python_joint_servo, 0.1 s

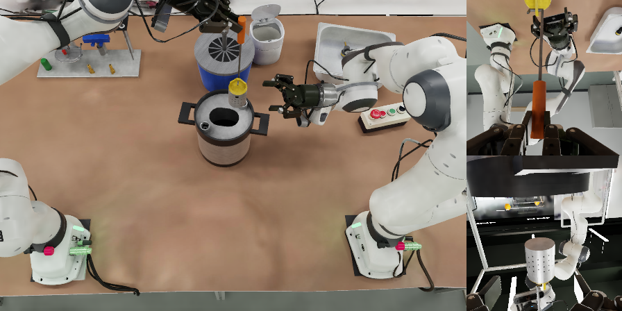R joints 7 11 6 -146 100 79 24, 351 -151 311, -15 96 25, -99 -16 0, 87. L joints -72 -4 22 -99 -51 126 -111, 351 -54 603, -12 -84 -53, 99 -13 -1, 18. Camera -288 -23 1250, 42 -2 -91, -2 -100 2
right.servo_j([0.130, 0.201, 0.099, -2.543, 1.748, 1.381, 0.427])
right.gripper.move(0.087)
left.servo_j([-1.255, -0.077, 0.390, -1.724, -0.888, 2.197, -1.942])
left.gripper.move(0.018)

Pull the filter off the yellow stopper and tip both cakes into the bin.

right.servo_j([0.177, 0.177, 0.145, -2.532, 1.830, 1.438, 0.447])
right.gripper.move(0.080)
left.gripper.move(0.000)
